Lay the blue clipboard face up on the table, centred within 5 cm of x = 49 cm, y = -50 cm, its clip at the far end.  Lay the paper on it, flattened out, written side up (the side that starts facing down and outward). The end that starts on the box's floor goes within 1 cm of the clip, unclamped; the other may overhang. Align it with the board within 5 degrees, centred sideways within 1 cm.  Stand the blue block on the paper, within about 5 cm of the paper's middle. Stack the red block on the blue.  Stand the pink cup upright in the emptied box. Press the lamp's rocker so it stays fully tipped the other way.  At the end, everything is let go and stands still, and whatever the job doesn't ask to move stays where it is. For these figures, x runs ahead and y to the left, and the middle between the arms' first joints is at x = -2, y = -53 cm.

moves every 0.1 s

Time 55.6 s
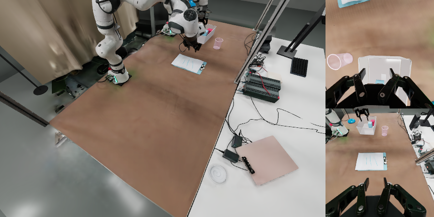C555 R558650492526585546587500451052e426562484 L610686665507599492418510557080e533558741

L535498545506504503500
L536500546506504503500
L536502547507504503500
L537504547508504503500
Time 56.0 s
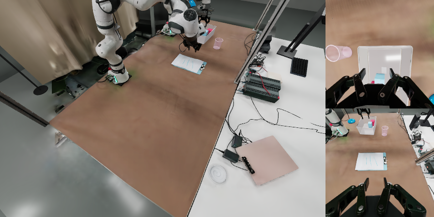C555 R558650492526585546587500451052e426562484 L617686675505600492419509558080e534559743

L537506547508504503500
L537507547508503503500
L537508547508503504500
L537508546507503504500
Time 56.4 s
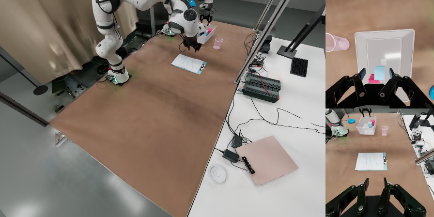C555 R558650492526585546587500451052e426562484 L627688688504600494420506559080e537558740

L535511542506503504500
L533515537506503504500
L528522527506503503500
L524526518506503502500
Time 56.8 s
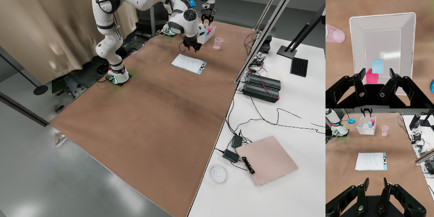C555 R558650492526585546587500451052e426562484 L633693697500600495420503560080e542558734

L520525512506503501500
L517523509506503500500
L516519508506502500500
L514516507505502500500
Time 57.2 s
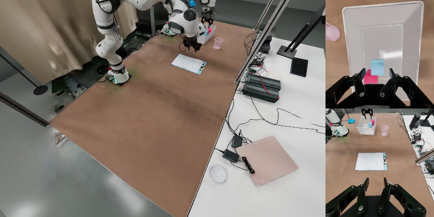C555 R558650492526585546587500451052e426562484 L635700698499600496420502560080e548557724

L514513507505502499500
L513511506504502499500
L512510506504502499500
L511510505503503500500
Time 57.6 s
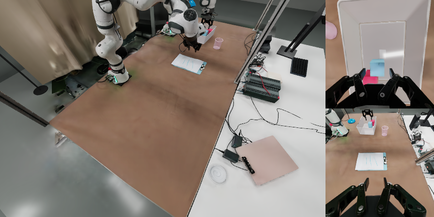C555 R558650492526585546587500451052e426562484 L635703699500600497420502560080e550558717

L510510504503503500500
L510508503503503500500
L510505502504503500500
L510503502504502500500
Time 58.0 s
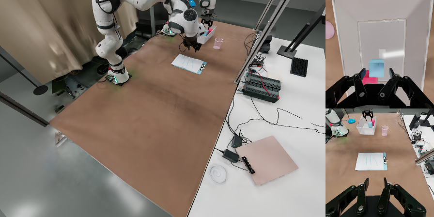C555 R558650492526585546587500451052e426562484 L635705699500600498420501560080e551558713

L511501501503502500500
L511500500502502500500
L510500500502502500500
L508500501502502500500
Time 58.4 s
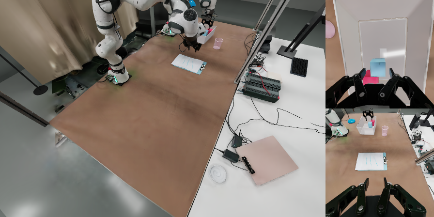C555 R558650492526585546587500451052e426562484 L637705699501600498421501561080e552559711

L505501502
L502501502
hold
L498499501
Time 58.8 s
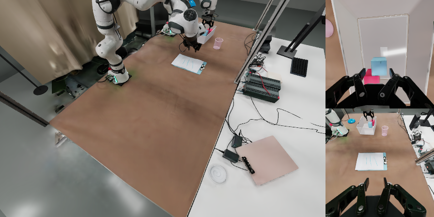C555 R558650492526585546587500451052e426562484 L639706699501600501422500562080e553559708

L498499501
L497498500
L498498499
L498498498
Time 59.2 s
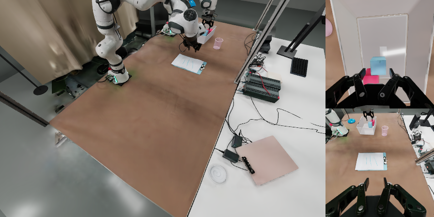C555 R558650492526585546587500451052e426562484 L638706700500600501421500562080e553559708

L498498497
L498498497
L499498498
L499499498
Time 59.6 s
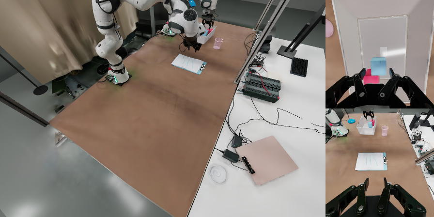C555 R558650492526585546587500451052e426562484 L638705700500600500421500562080e553559709

hold
hold
hold
L499501501
L499510502
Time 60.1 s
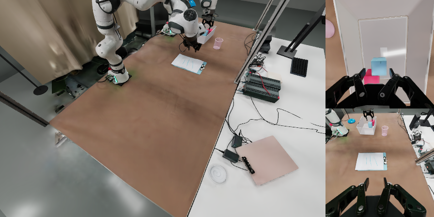C555 R558650492526585546587500451052e426562484 L638705699500600499421501562080e553559709

L499516503501499500500
L500521504
L502520507503499499500
L505519508504499498500
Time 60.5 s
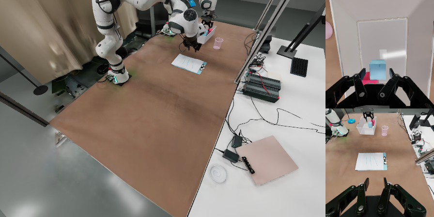C555 R558650492526585546587500451052e426562484 L636708699498600497421500561080e554560706

L507518508504499498500
L509516508503499497500
L510515508503499497500
L511515508503499497500
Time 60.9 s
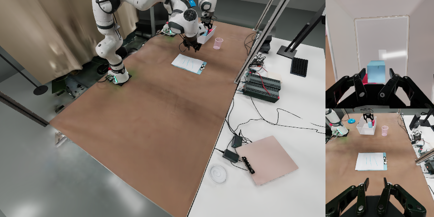C555 R558650492526585546587500451052e426562484 L636712699497600497421500561080e556561702

L511515508503499497500
L511513507504499497500
L510510507504499497500
L510508507504499497500
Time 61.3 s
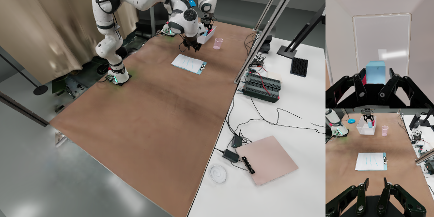C555 R558650492526585546587500451052e426562484 L636714699497600498420499560080e558563699

L510506506503499497500
L510505506503499497500
L510504506503499496500
L508504505502500497500
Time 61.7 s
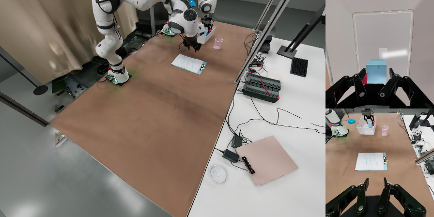C555 R558650492526585546587500451052e426562484 L637715700499600499420500560080e559563698

L505504503
L503502502
hold
hold
